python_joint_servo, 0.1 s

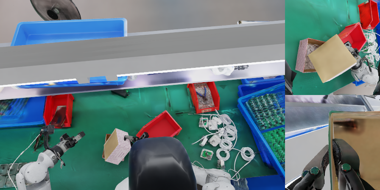R joints -68 -64 19 -95 75 -29 9, 349 110 193, 65 73 20, -50 61 -62, 3. L joints 112 -50 -141 -131 -13 14 -69, 344 333 363, 70 -53 -48, -9 -73 67, 120. Camera 69 24 1305, 43 -3 -90, -10 -100 -1
right.servo_j([-1.189, -1.119, 0.336, -1.664, 1.301, -0.501, 0.162])
right.gripper.move(0.003)
left.servo_j([1.952, -0.879, -2.467, -2.288, -0.232, 0.240, -1.213])
left.gripper.move(0.120)

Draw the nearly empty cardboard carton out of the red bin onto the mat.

right.servo_j([-1.111, -1.092, 0.322, -1.748, 1.226, -0.387, 0.023])
right.gripper.move(0.000)
